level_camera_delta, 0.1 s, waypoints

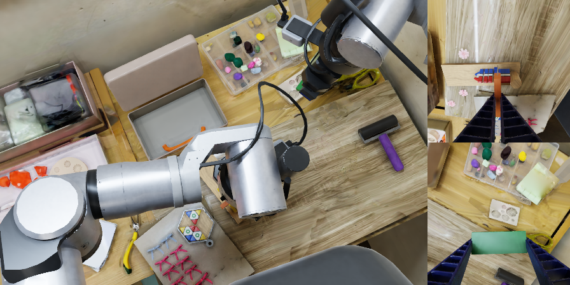R 201 840 330, -17 98 12, 59 0 81, 80. L 43 873 93, 0 100 0, 62 0 -78, 9. Camera 957, 0 97 22, 100 0 0

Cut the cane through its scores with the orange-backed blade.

R500499501501500500486 L500509500499499500491
